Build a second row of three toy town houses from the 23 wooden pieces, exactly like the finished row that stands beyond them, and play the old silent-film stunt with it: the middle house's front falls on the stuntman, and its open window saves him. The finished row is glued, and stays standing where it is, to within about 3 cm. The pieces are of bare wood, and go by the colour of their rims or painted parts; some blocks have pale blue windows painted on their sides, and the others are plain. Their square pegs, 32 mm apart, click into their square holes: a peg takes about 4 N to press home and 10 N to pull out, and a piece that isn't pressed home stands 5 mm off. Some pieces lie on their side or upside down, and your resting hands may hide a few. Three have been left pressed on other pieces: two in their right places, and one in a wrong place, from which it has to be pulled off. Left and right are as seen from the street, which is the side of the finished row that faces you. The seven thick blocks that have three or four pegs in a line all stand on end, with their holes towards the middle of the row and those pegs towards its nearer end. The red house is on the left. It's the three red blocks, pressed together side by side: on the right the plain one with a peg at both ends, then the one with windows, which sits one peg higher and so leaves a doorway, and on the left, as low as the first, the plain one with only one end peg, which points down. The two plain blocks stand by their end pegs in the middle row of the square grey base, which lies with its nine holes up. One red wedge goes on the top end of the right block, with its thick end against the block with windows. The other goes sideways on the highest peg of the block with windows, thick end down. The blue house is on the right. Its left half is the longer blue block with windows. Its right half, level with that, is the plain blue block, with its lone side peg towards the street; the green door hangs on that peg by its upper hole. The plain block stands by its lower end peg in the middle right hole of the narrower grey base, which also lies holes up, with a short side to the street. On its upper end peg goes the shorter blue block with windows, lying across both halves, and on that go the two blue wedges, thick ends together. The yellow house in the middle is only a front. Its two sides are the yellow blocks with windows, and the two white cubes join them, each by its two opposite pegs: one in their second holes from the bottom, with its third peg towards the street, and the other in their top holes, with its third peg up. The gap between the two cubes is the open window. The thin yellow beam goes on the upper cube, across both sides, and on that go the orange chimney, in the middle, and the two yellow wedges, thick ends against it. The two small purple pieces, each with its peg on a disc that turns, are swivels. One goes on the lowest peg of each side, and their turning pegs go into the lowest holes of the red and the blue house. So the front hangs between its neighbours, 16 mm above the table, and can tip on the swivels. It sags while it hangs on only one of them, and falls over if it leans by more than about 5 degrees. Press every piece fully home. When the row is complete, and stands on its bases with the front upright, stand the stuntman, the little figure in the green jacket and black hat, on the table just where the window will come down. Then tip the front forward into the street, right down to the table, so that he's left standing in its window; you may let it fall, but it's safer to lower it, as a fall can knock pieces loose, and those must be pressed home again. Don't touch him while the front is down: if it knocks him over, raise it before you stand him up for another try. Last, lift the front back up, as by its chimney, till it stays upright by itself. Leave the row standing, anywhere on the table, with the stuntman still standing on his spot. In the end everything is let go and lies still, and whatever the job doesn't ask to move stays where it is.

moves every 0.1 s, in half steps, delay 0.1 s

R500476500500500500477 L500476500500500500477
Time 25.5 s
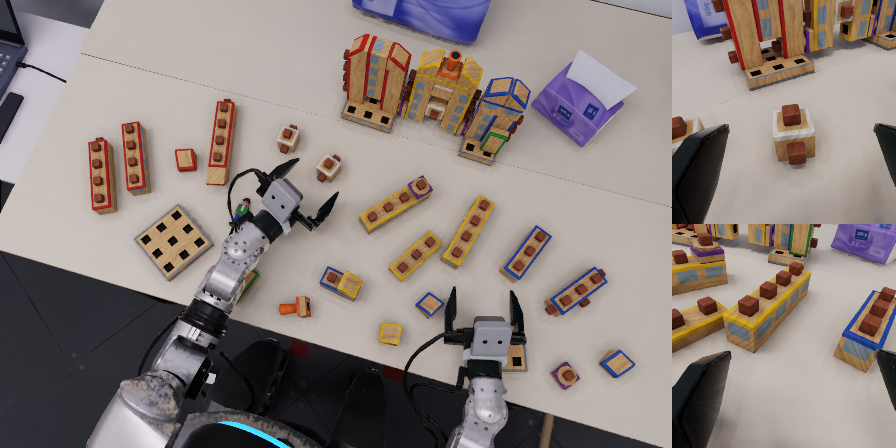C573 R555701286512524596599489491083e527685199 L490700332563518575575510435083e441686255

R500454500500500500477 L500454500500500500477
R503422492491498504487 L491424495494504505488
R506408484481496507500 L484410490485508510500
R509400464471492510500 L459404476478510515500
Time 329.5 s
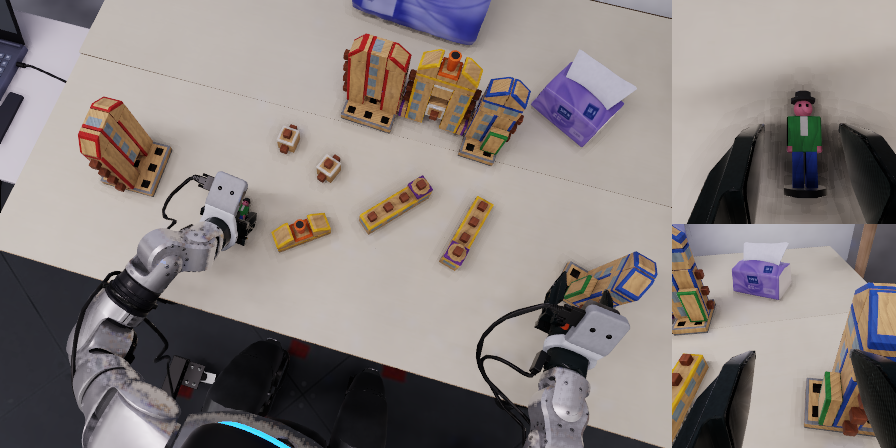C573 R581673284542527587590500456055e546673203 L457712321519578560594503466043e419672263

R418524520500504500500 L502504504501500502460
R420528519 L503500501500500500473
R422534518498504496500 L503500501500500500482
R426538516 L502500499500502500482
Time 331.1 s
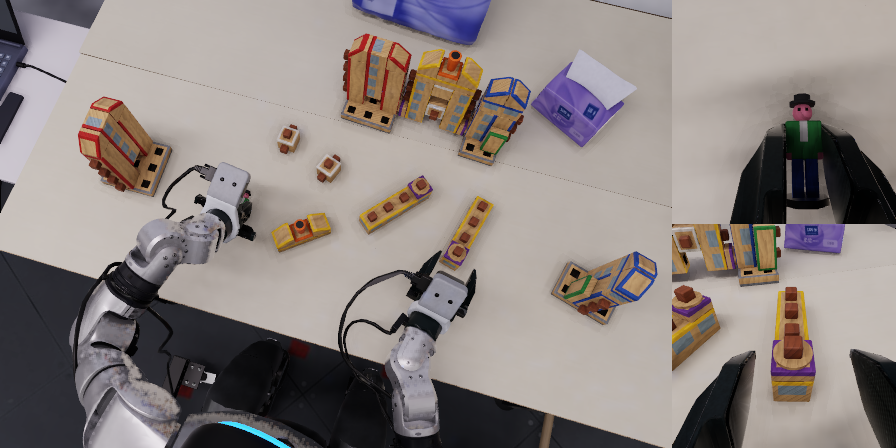C573 R544695296549527583586499449055e525687211 L459706325521577561593503464019e421671267

R487498504 L546508553496512502490
R488498503 L527516542499508503490
R494498501 L516530528499506503490
L512540521500506500490
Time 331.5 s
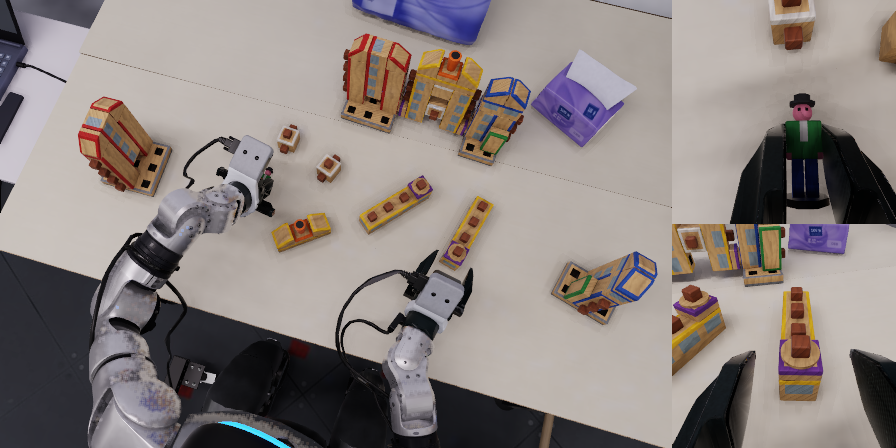C573 R543695296549527583586499450055e524687211 L467705333527577558590502456019e427667275

L510534515
L503526510
L503516505
L500516504
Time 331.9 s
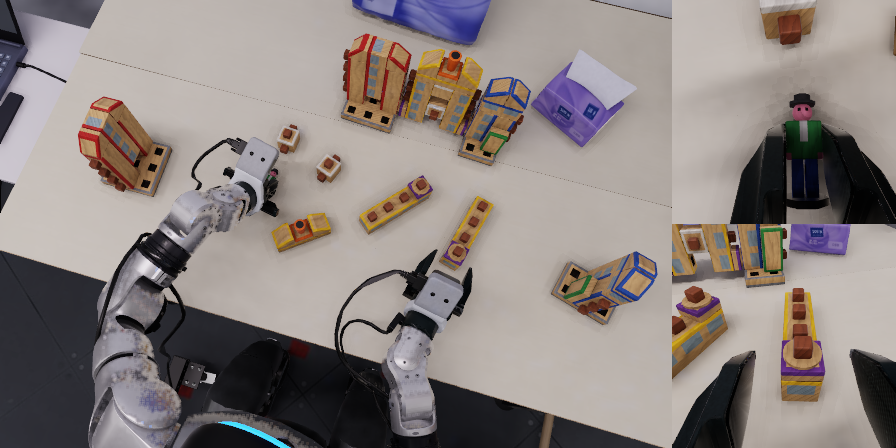C573 R543695296548527583587499450055e524687211 L469711335528577558589502454019e429668275

L499512503
L499510503
L500506500500500500519
L500502500500500500519
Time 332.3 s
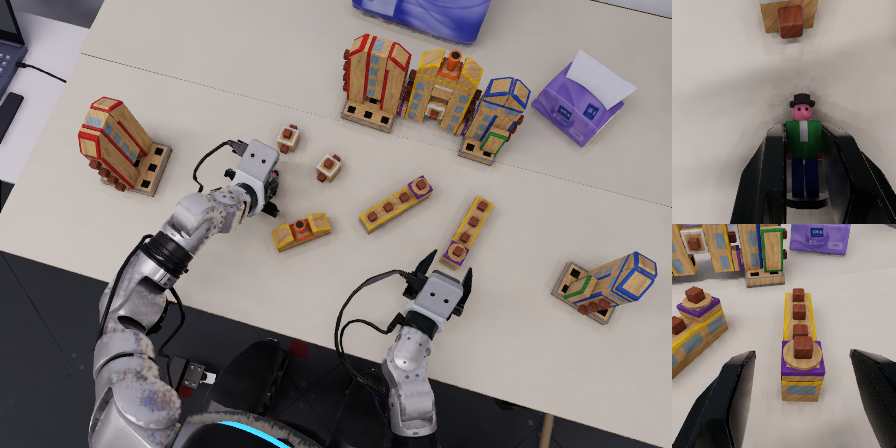C573 R543695296548527583587500450055e524687211 L469713335528577558589502454020e430668275

L500502500500500500514
hold
hold
hold
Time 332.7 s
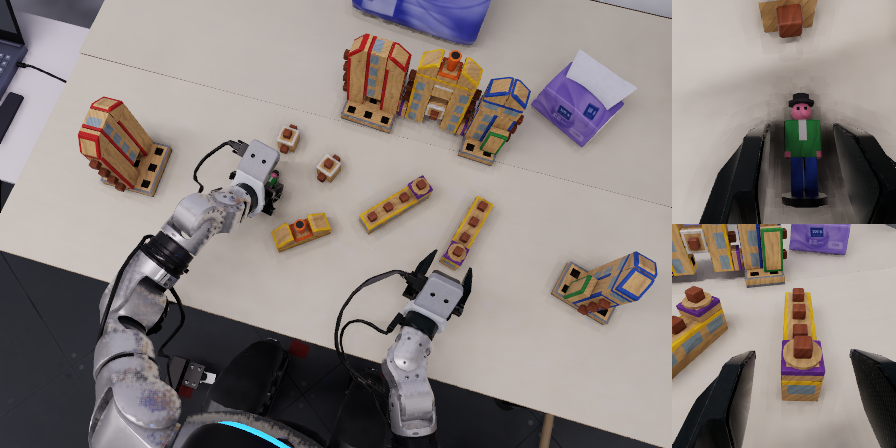C573 R543695296548527583587499450055e524687211 L469713335528577558589502454036e429668275

hold
L497488495
L495478489
L495470485
L498468487
L499472489
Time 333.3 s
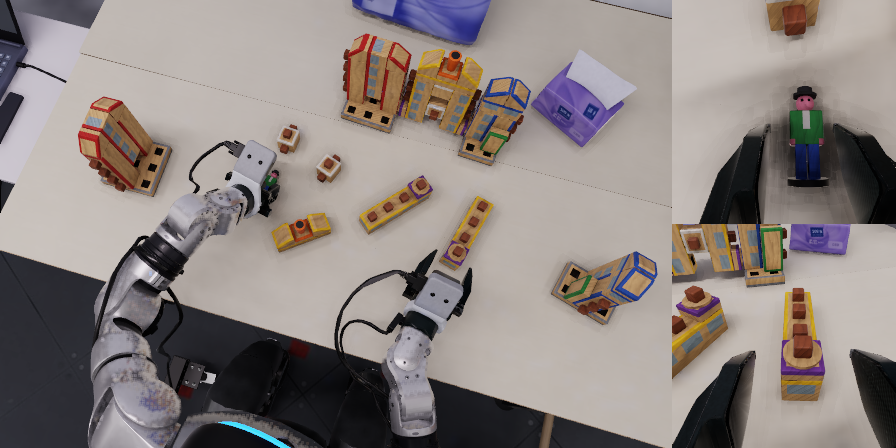C573 R543695296548527583587499450055e524687211 L467711334527577558589503454036e428668274

L499476489
L499480489
L500480491
L498480492
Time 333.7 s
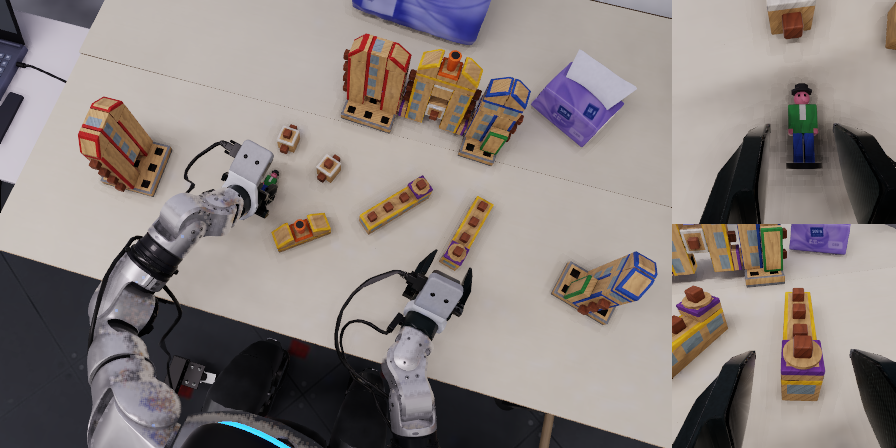C573 R543695296548527583587499450055e524687211 L467707332527577558589503454036e426667274

L498482492
L499488494
L501492497
L502494499
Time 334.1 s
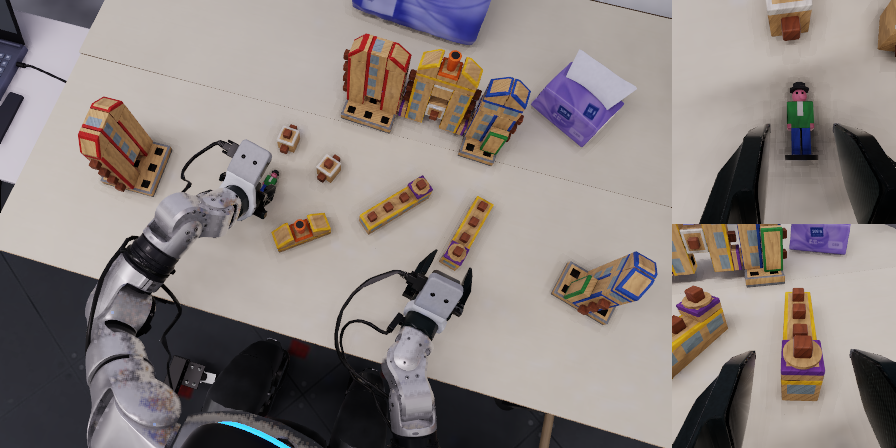C573 R543695296548527583587499450055e524687211 L467705331528577558589502454036e426667274

L500496500
L502496499
L502496499
L502496499
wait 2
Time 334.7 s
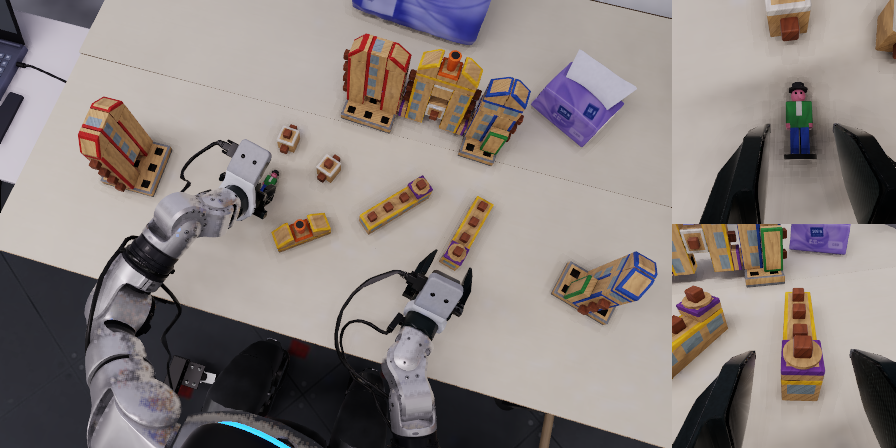C573 R543695296548527583587499450055e524687211 L467705331528577558589502454036e425667274

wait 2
R510514515500502500500 L508488498502502499500
R521528530 L518478496502504499500
R532542542501504502500 L544472499504508498520
R536548547 L568474502505512496519
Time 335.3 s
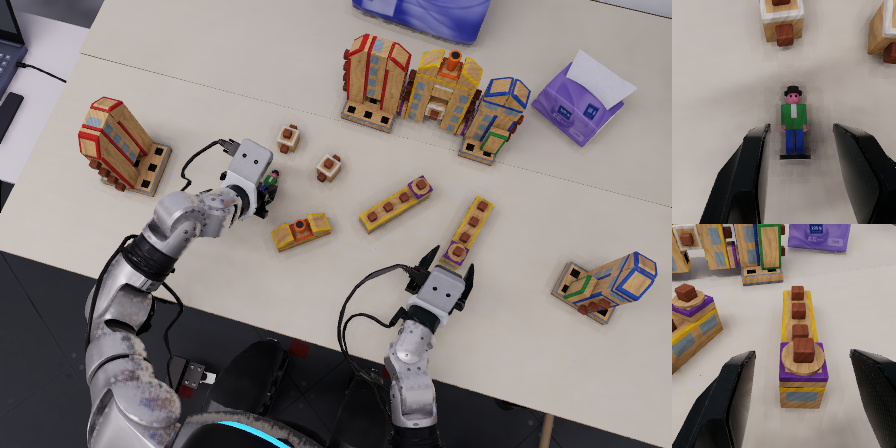C573 R545698299549527583586499449055e524686214 L469702331529576558588502453040e427667275

R535544541 L580480505505514496510
R527538533 L577488507504512498500
R519526522 L557492508505510502500
R516520519 L551508513505508502500
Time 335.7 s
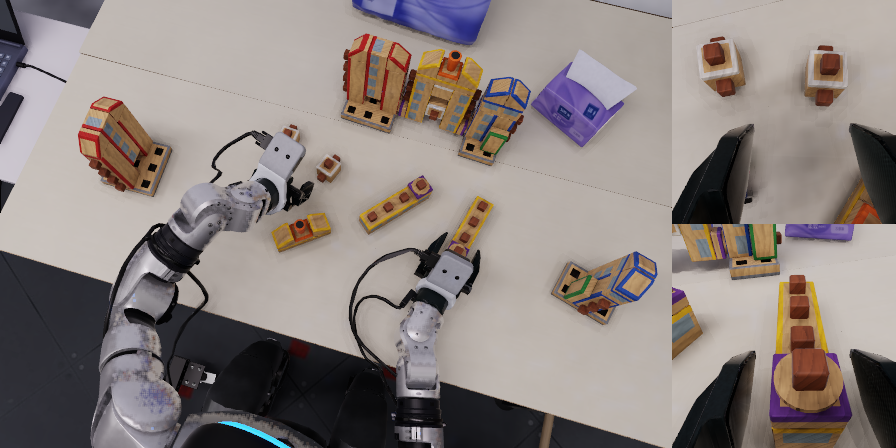C573 R549705306550527582585501448055e524685221 L483698332537573557584500446055e434666278

R514516520 L553520521506510499500
R510508515502500499460 L537516517504506500500
R505502506502500499460 L512508512
R502498504502500499460 L504502505
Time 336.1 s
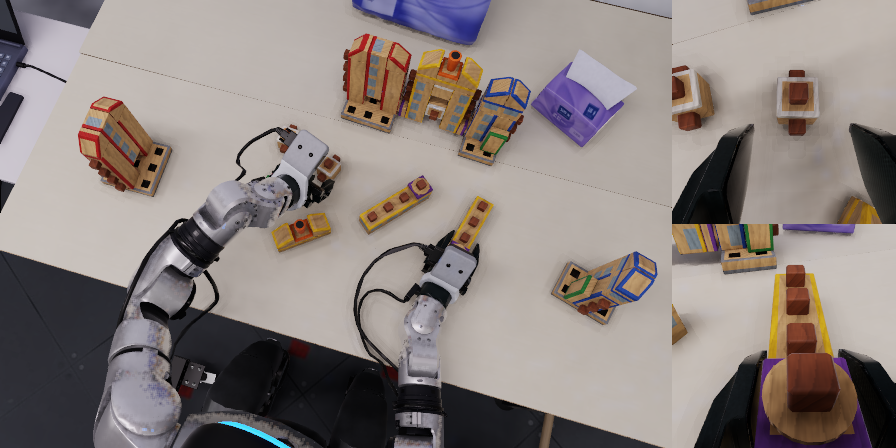C573 R552708309550528582585501448036e524684225 L490700334540572557582501442055e439665280

R500496504500500500469 L506498504
R500496504500500500469 L504498505
R500496504500500500469 L506498504
R499488503 L504498503
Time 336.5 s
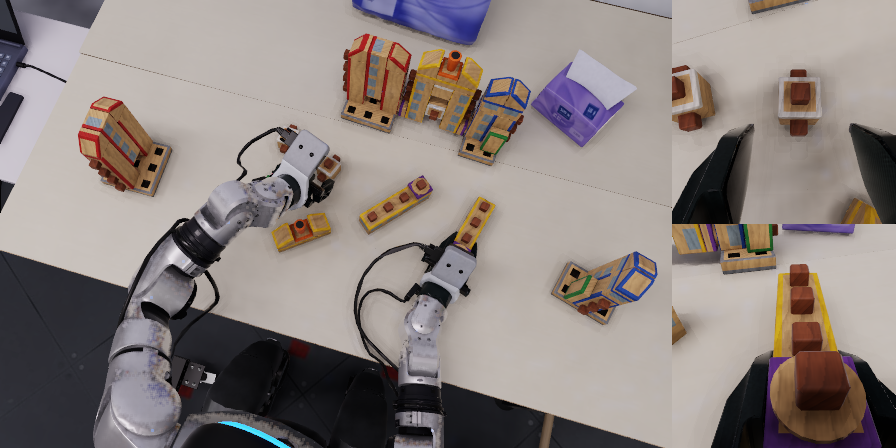C573 R552708309550528582585500448031e524684225 L490700334540572557582501442055e440665280

R499480503
R499468503
R501462502
R497460499502492508490
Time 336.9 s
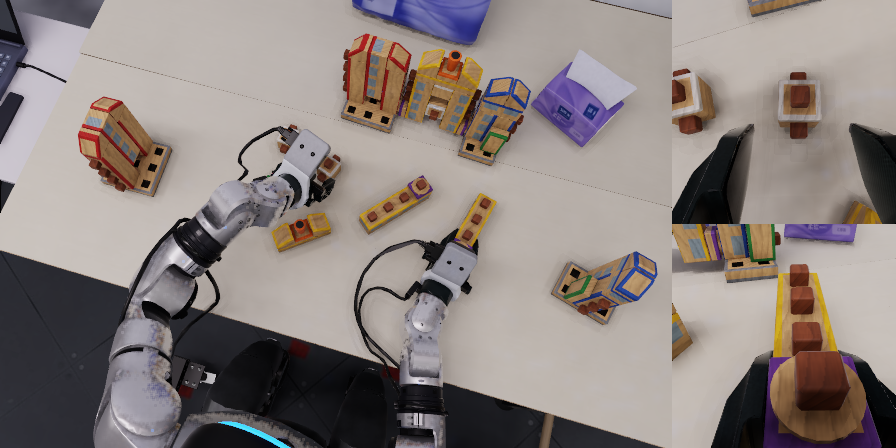C573 R551705309550527582585499448031e525684224 L490700334539572558582502442055e440665280

R495458498503486516490
R487464495505478524490
R477470494506472530490
R473474491505470533490
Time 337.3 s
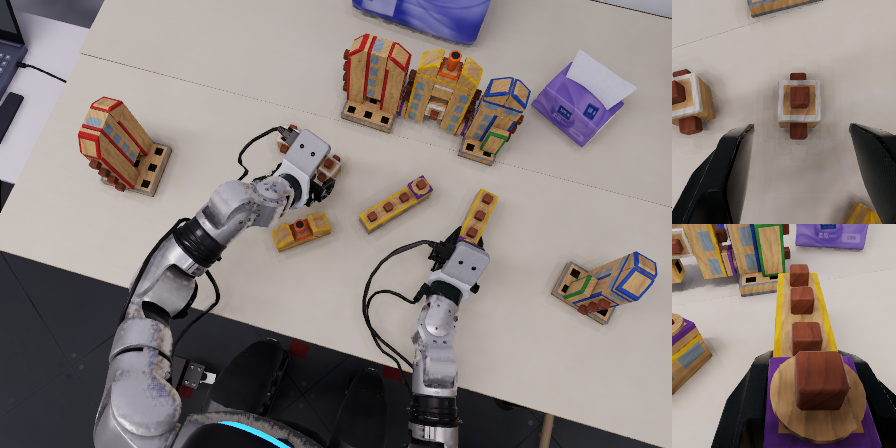C573 R551699308540530586589508456031e528683221 L490700334539572558581502442055e440665280

R469474491506470535490
R466472490506470535490
R467474487506472535490
R469474486508472534490
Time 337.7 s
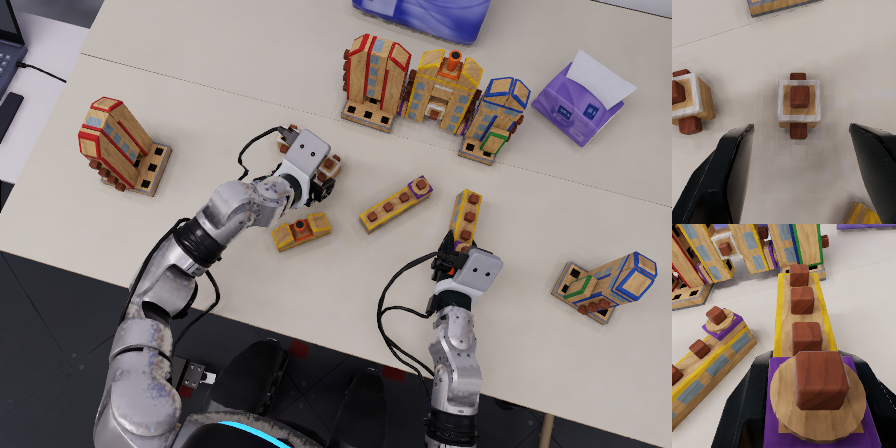C573 R546696306518535592592526472031e532683218 L490700334539572558581502442055e440665280

R469474486508470534490
R469472486507470532490
R468472485506470535490
R468472485506472535490
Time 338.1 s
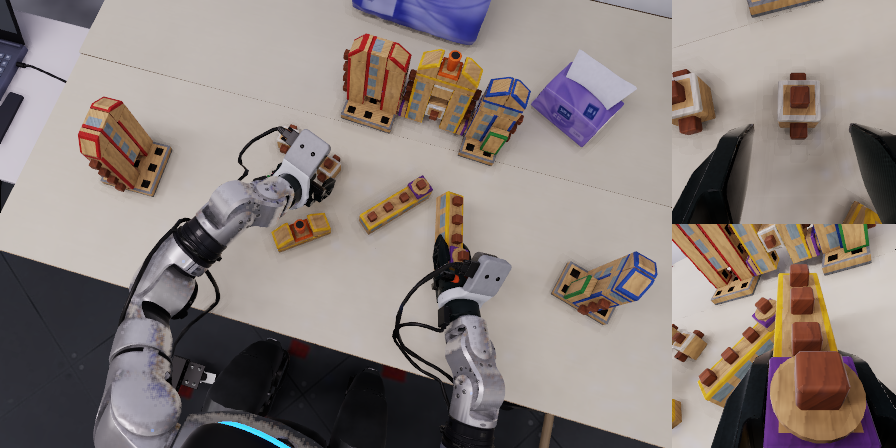C573 R540692304495534594589544489031e536681215 L490700334539572558581502442055e440665280

R470472484506472535490
R472472485506472535490
R476472487507474532490
R484478490505482524490
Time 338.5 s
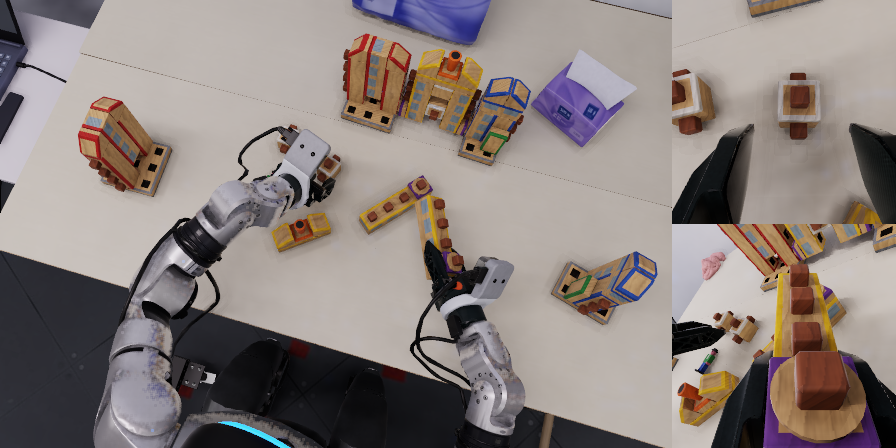C573 R535689301473529592580560505031e538680214 L490700334539572558581502442055e440665280

R487480491503484521490
R489480492505486520490
R490478494505486520490
R493480495504488518490
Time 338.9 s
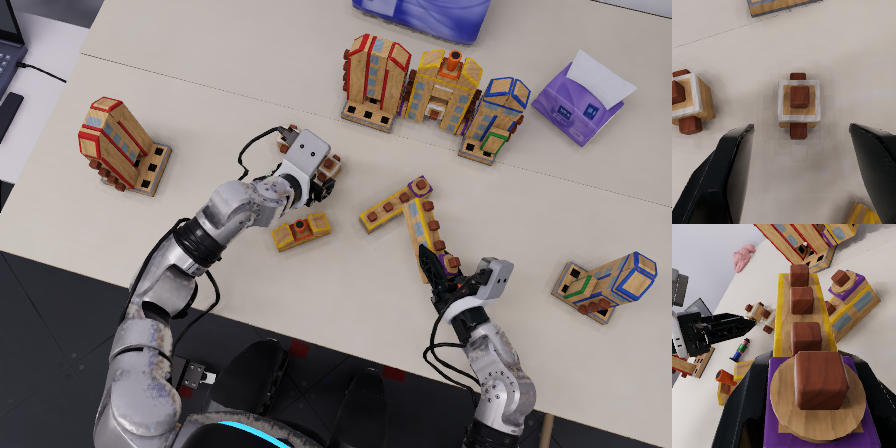C573 R531687300461524589571569513031e540678215 L490700334539572558581502442055e440665280

R492480493503484521490
R492480493505482524490
R495484494505486520490
R498488496504494513490
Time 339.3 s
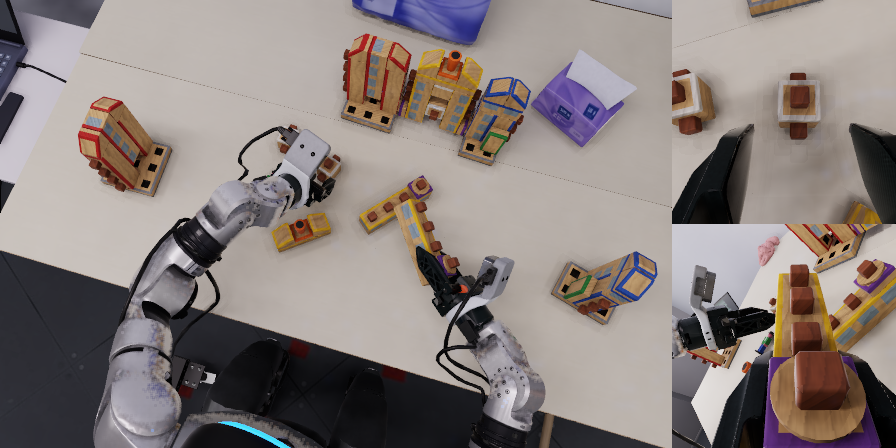C573 R529685299450518585562576520031e541677216 L490700334539572558581502442055e440665280

R502490499504498507490
R504488500
R504488500
R504488500
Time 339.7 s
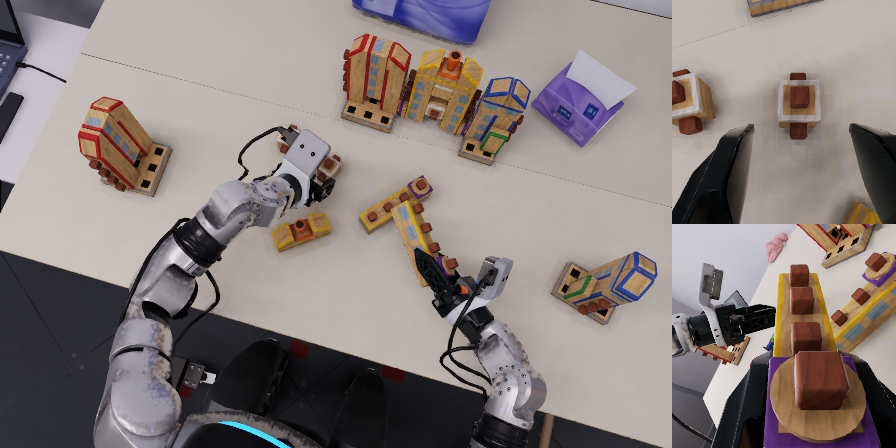C573 R529685298448516584559578522031e542676217 L490700334539572558581502442055e440665280

R503490501
R503492501
R503496501
hold
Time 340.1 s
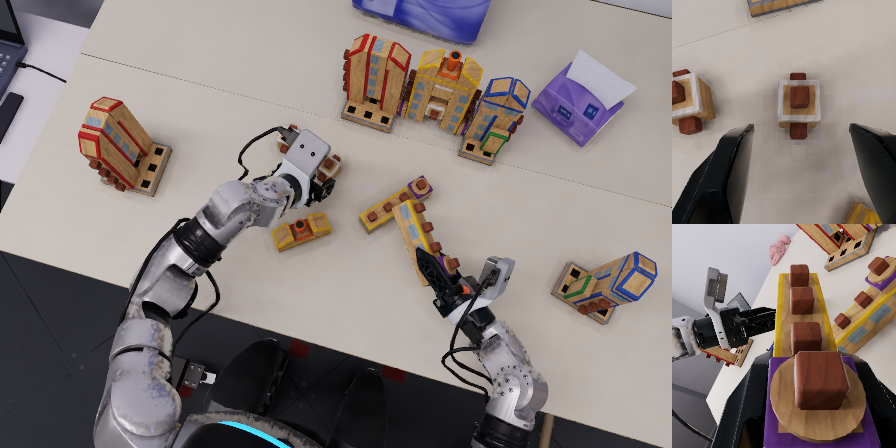C573 R529684298448515584558578523031e542676216 L490700334539572558581502442055e440665280

hold
hold
L506518508501500497500
L513536518
L514546524
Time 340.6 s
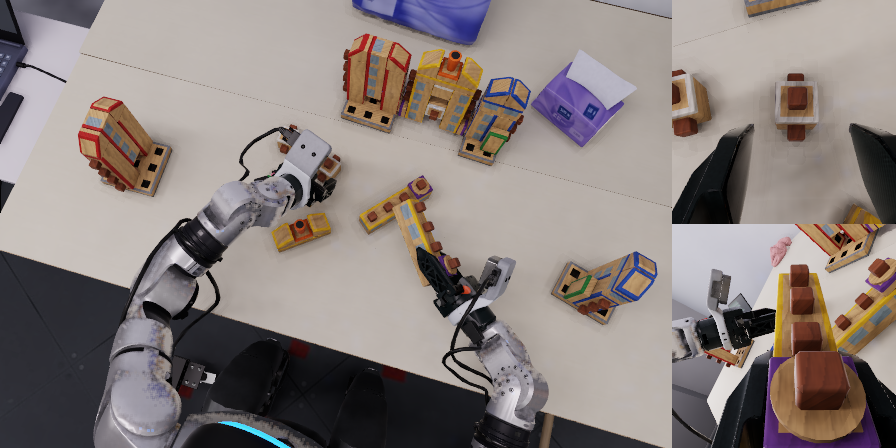C573 R529684298448514584558578523031e542676216 L491702335541571557581500442055e441665280

L512546525
L508538521
L504532518
L499518512503500501460
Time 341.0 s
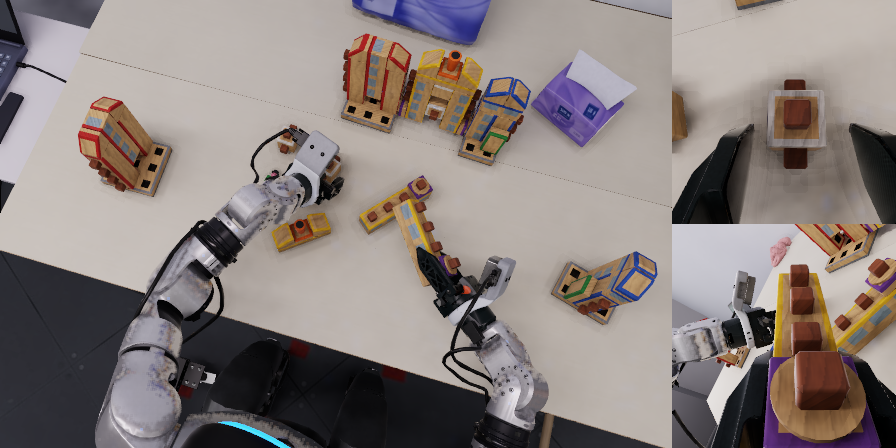C573 R529684298448514584558578523031e542676216 L494709338541571558581500442055e445666280

L497508508503500501460
L499502503503500501460
L496504502501500502469
L498502501501500502469
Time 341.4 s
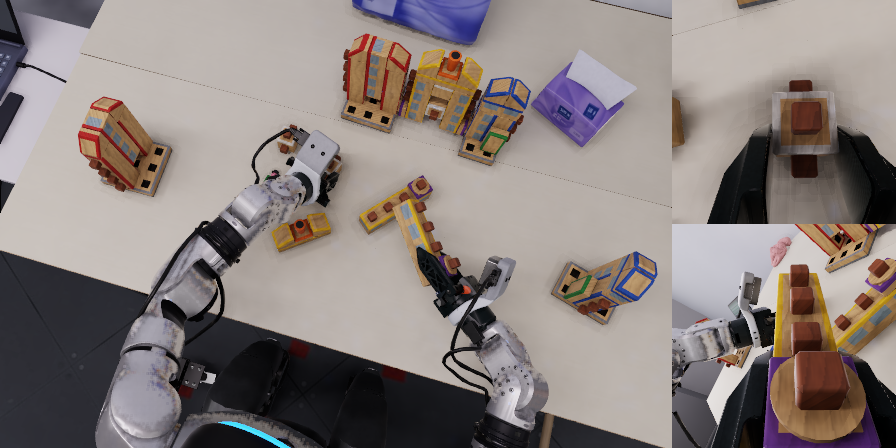C573 R529684298448514584558578523031e542676216 L494710339541570558582500442031e447666280

L497502499501500502469
L497494499
L499486498
L499474498
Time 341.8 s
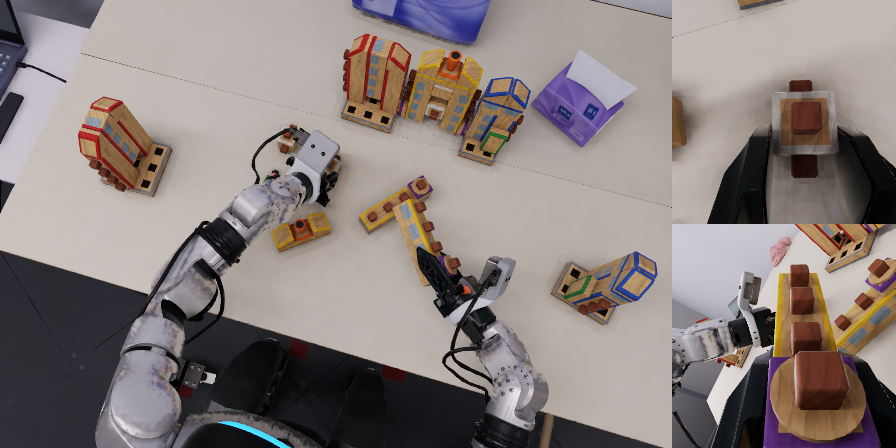C573 R529684298448514584558578523031e542676216 L494710340540570559582502442031e447665280

L502462499
L513448485505508491490
L520438468510516484490
L532442447514524478490
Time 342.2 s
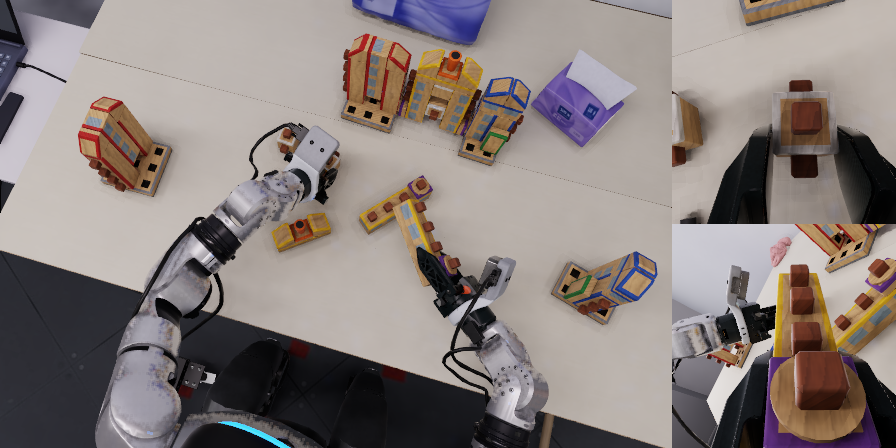C573 R529684298448514584558578523031e542676216 L494704339542569559580503440031e444665281

L540448431515526475490
L536458442514522478490
L536456442515520477490
L536460438515522477490
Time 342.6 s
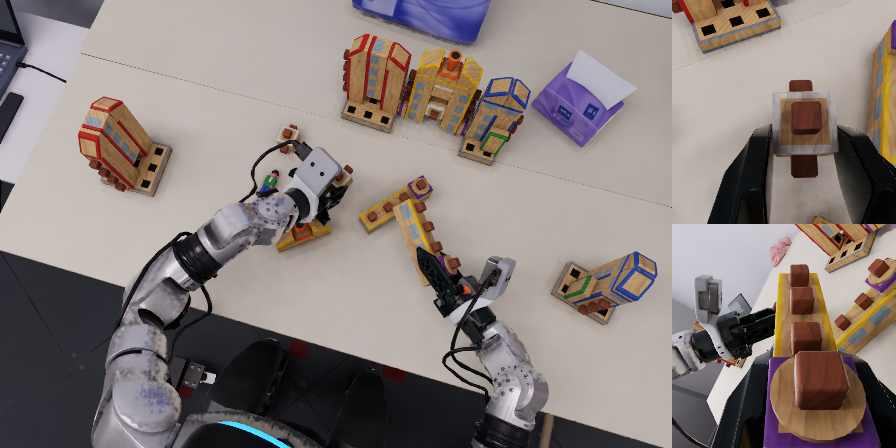C573 R529684298448514584558578523031e542676216 L499697328557558557571499430031e436669277

L531466440514520478490
L533472439515520477490e482528469
L534482432518522478490
L529484441517518480490
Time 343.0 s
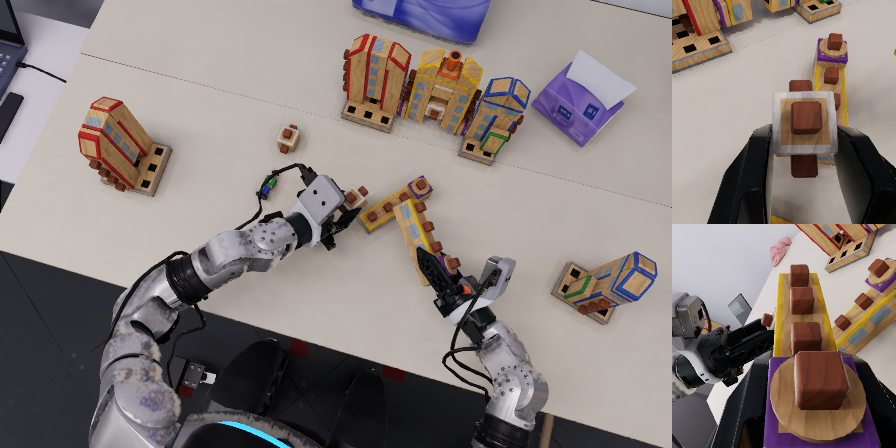C573 R529684298448514584558578523031e542676216 L505694317571547553561497421031e432673272

L531488440519520480490
L534500432516522479490
L531504436514520480490
L529504441514520480490
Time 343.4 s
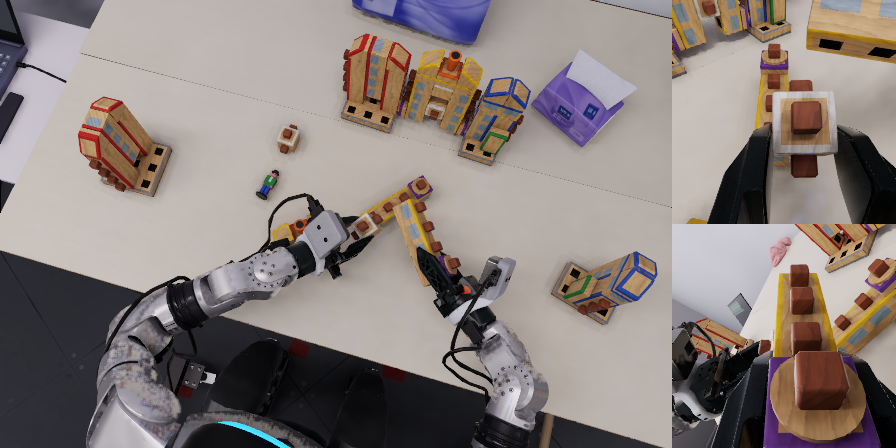C573 R529684298448514584558578523031e542676216 L510694306581533548551498414031e430677266

L527506447514518482490
L524510453513516485490
L518510460509512487490
L511508472506508490490
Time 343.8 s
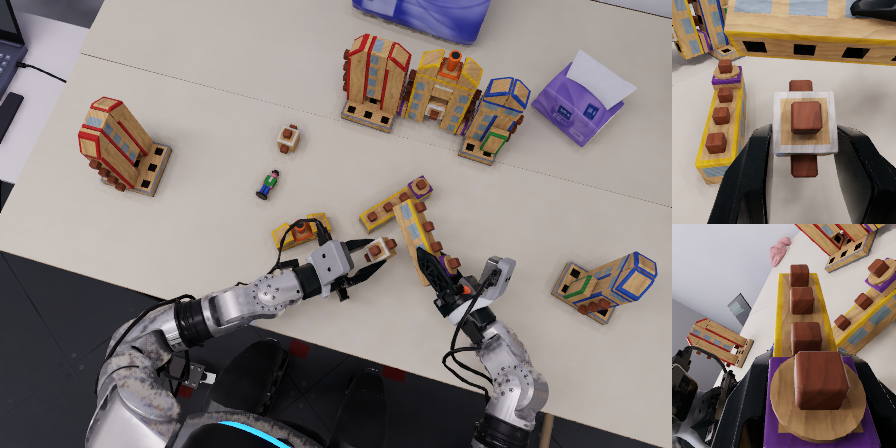C573 R529684298448514584558578523031e542676216 L515695298589521541542501409031e430680262

L512502479504506494490
L514498484504506494490
L515498486502506495490
L514496488504506494490
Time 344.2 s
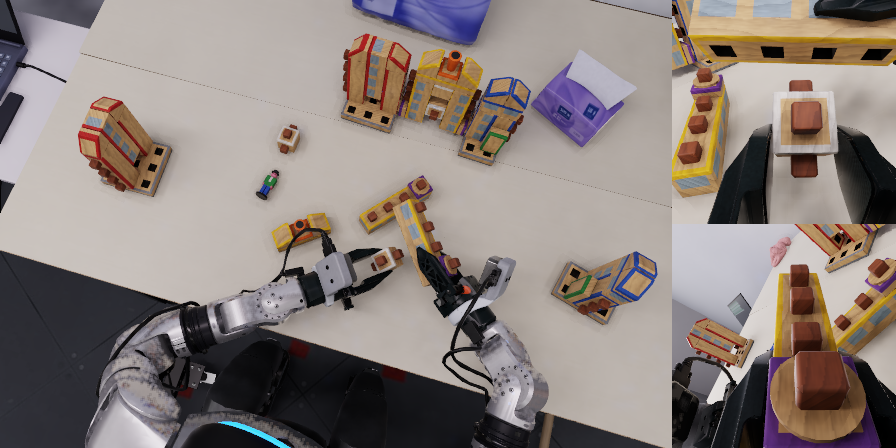C573 R529684298448514584558578523031e542676216 L518695295591516538538502408031e431681261

L514496488502506495490
L514496487502506495490
L514496488502506495490
L509496491502504495490
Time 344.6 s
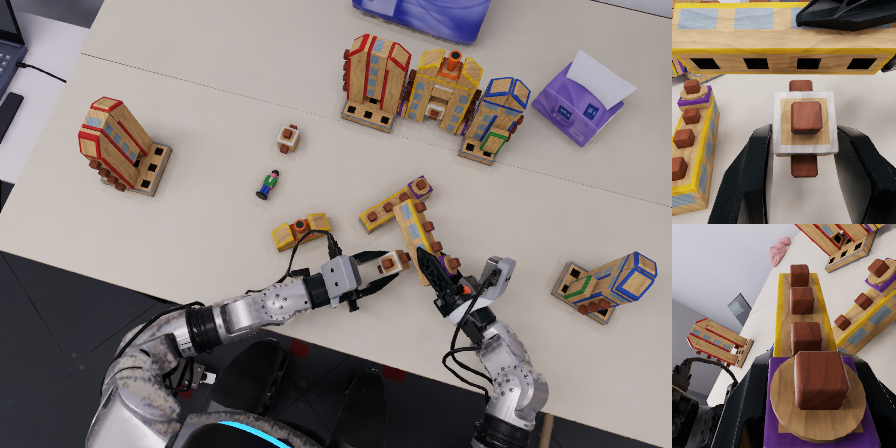C573 R529684298448514584558578523031e542676216 L520694293593513535535503406031e433682261

L504498494
L502500495
L502500495
L500502496
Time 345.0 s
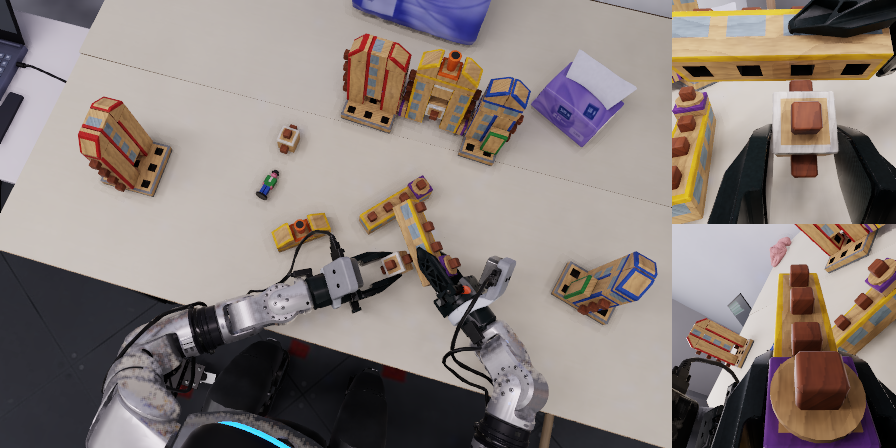C573 R529684298448514584558578523031e542676216 L521694293593511534534504406031e433682261

L500500496
L500500496
hold
hold
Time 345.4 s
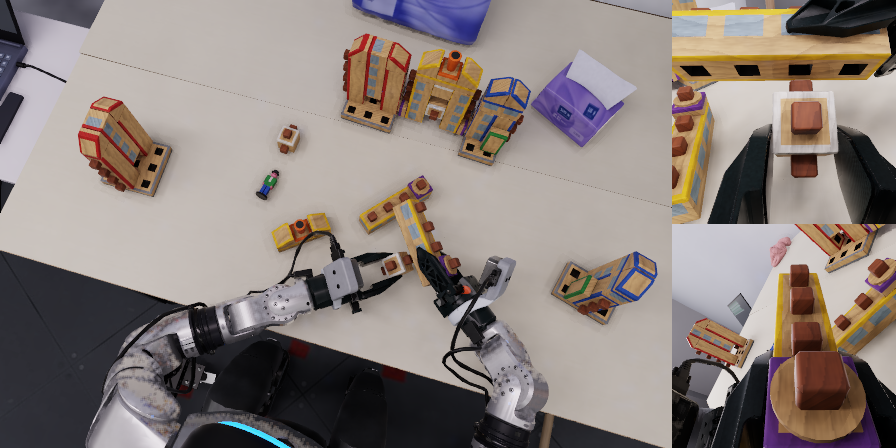C573 R529684298448514584558578523031e542676216 L521694293593511534534504406031e434682261

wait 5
L498500501
L499498503500504500490
L500496504
L501496506
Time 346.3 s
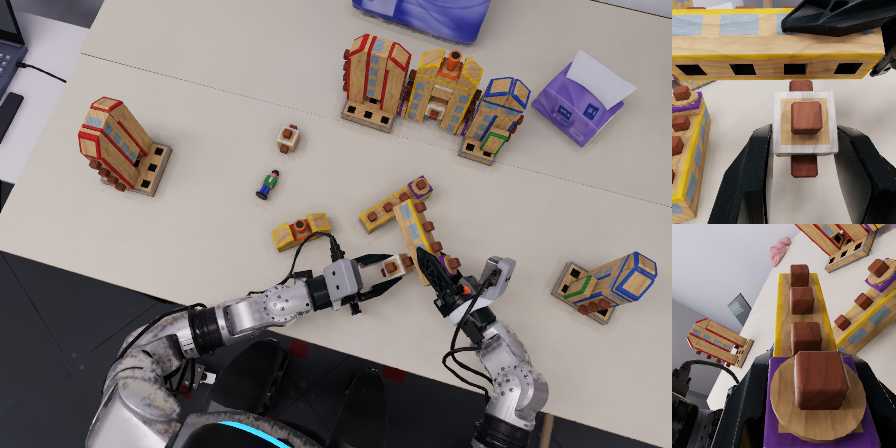C573 R529684298448514584558578523031e542676216 L521694292594511533532503405031e433682261

L502496508
L504496507
L506496508
L505496506
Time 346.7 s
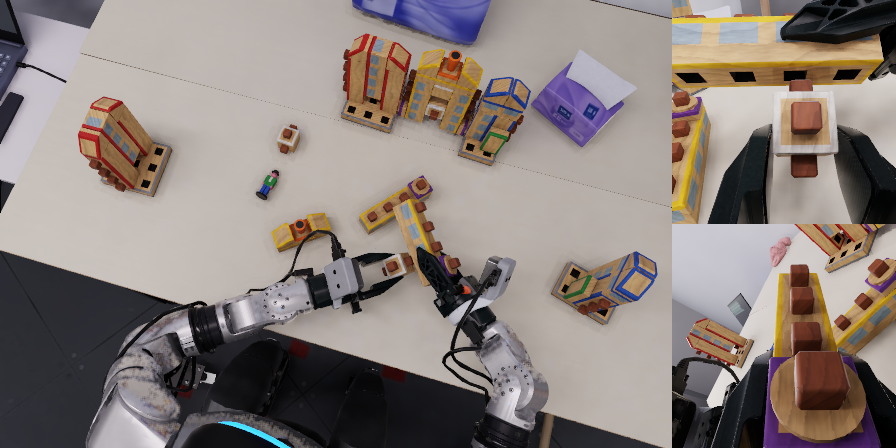C573 R529684298448514584558578523031e542676216 L522693292594510532532504405031e434682261

L505496506
L504498507
R497502499 L504496507
R497502499498500501490 L504496507
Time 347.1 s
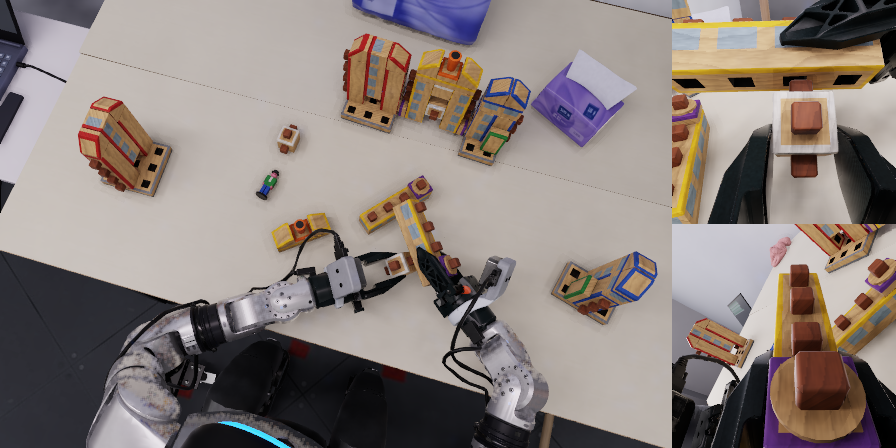C573 R529684298448514584558578523031e542676216 L522692292594511532531504405031e434682262

L503496505
L503498505
L503496505
L502496504
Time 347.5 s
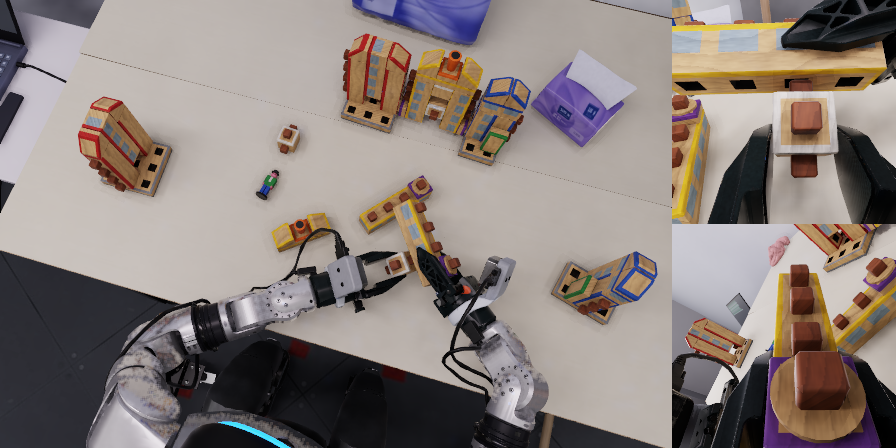C573 R530684298448515584558578522031e542676216 L523692293594511532532504405031e435682262

L502496504
L502496504
L502496504
L499498503
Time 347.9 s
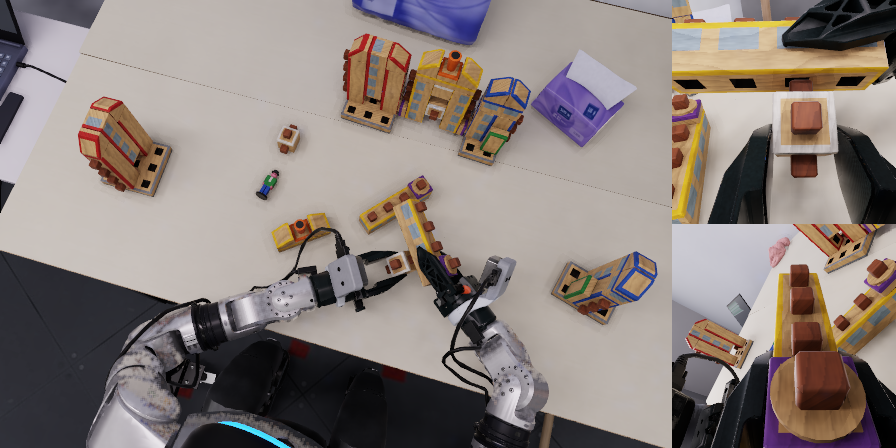C573 R530684299448514584558578522031e542676216 L523692293594512532532504405031e435682262

hold
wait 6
R500500500 L497502499
R503498501 L495506498
R503500501 L492506497
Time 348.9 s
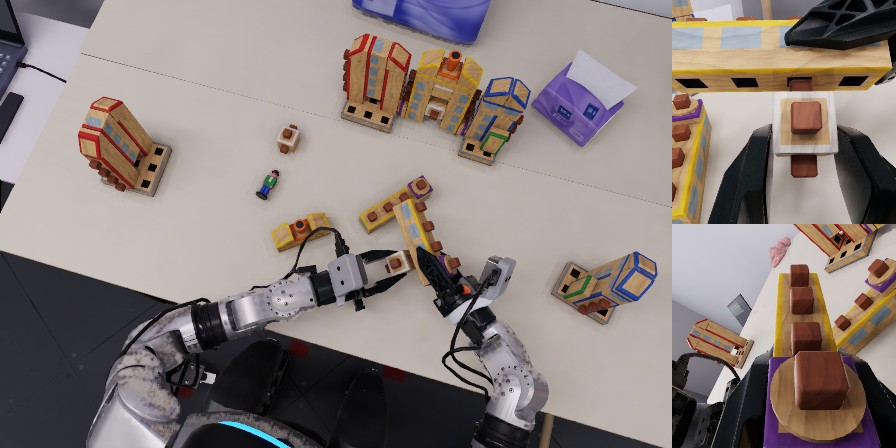C573 R529684298448514584558578522031e542676217 L523692293594511532532503405031e435682262

L488508497
R505498502 L492506497
R509494505 L495508498
R511494504504504498490 L498506501
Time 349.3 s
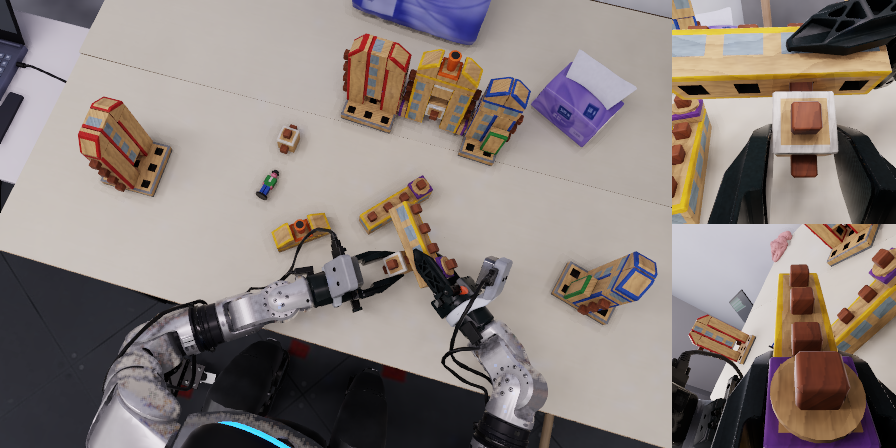C573 R528685298446515583557579522031e542676217 L522692293594510532532503405031e434682262

R509494505 L500504500
R509494505 L503504501
R505498502 L504502500
L504504500
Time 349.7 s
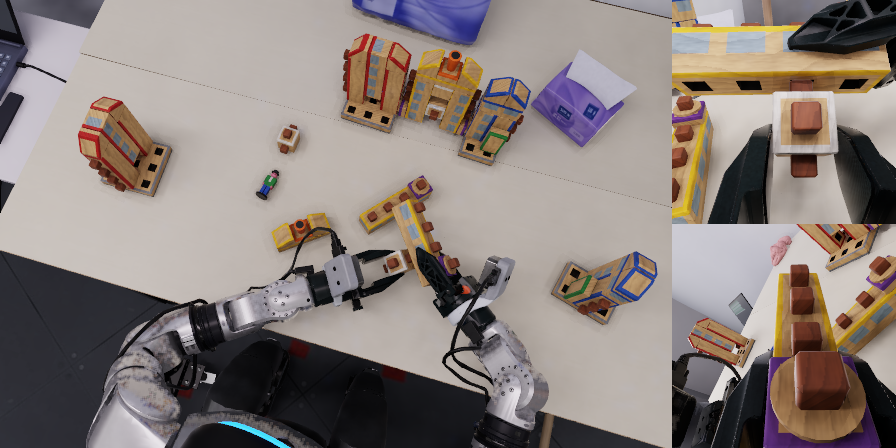C573 R529684298448514584557579522031e542676217 L522692293594509532532503405031e434682262

R500502500 L504504498
R497502499 L504502498
R497504499 L504502498
R495504498
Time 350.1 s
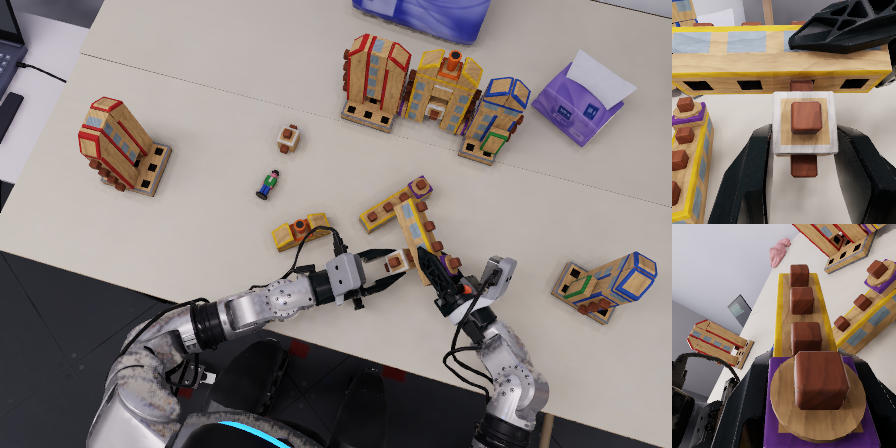C573 R530684299448514584558578522031e542676217 L522692293594510533532504405031e434681262

R495504498
R495502498
R495504498
R495504498
R495502498
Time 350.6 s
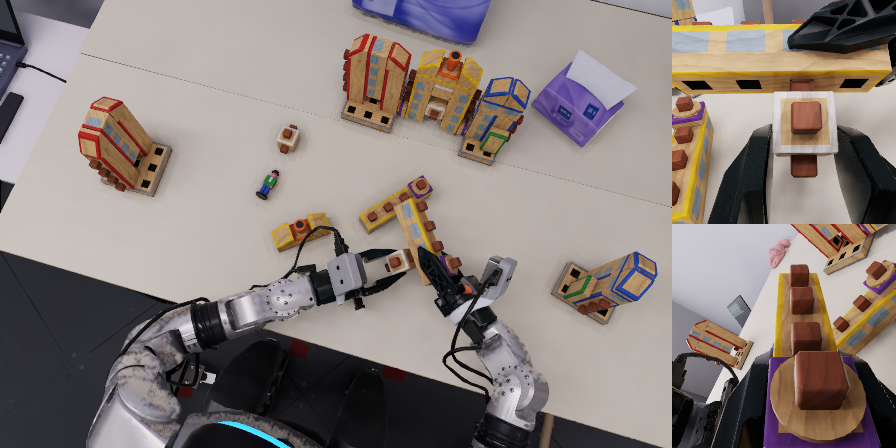C573 R530684299448514584558578522031e542676216 L523692293594511532532504405031e435681262

R496502497
hold
hold
hold
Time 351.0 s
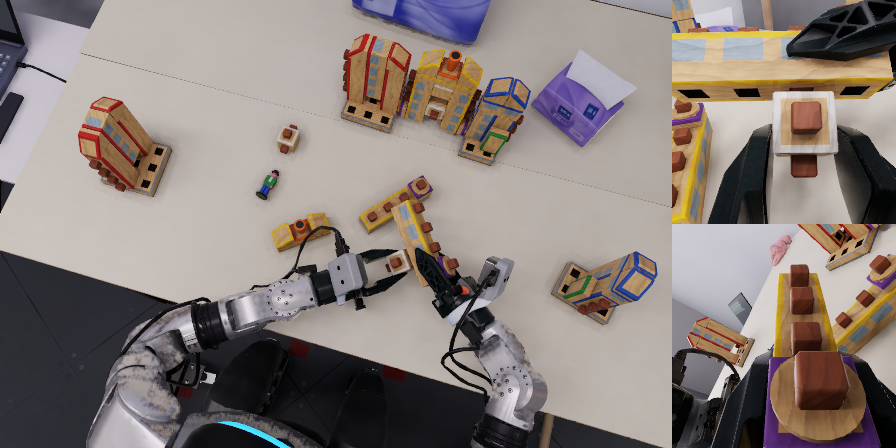C573 R529684298448514584558578523031e542676216 L523692293594511532532504405031e435681262

R499504498497498499490 L502498499
R495508498496498500490 L506492499
R491514495494496501490 L507488501501500497490
R491512495495496503490 L507488501
R486516494495494503490 L507482501
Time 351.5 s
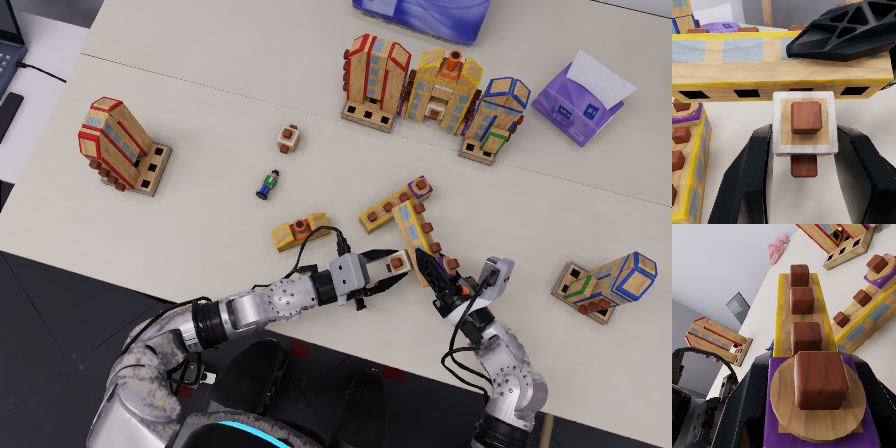C573 R529685298448515584558578522031e542676216 L523692293594512532532503405031e435681263

R482518491492494502490 L509480500502500495490
R483518493492494502490 L509478500502502495490
R482520491492494502490 L509476500503502492490
R479522488490492503490 L511474499505502491490
